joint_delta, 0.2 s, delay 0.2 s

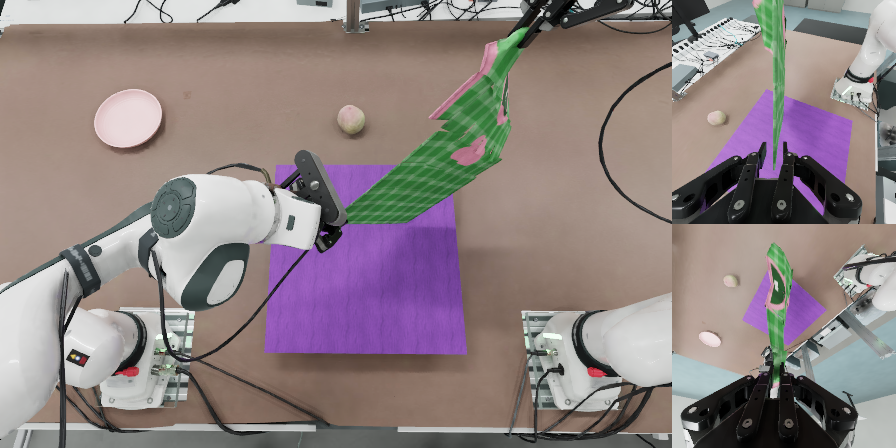R joints 22 -6 5 -71 33 66 96, 315 -179 667, -27 41 -87, -82 -57 -1, 12. L joints -24 -35 -44 -149 -45 152 30, 210 42 338, 26 -54 -80, -91 -41 -2, 30. Camera -39 31 1042, 32 2 -95, 0 -100 -2

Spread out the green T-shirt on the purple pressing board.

R500500500500500500500488 L501525498509479512526470
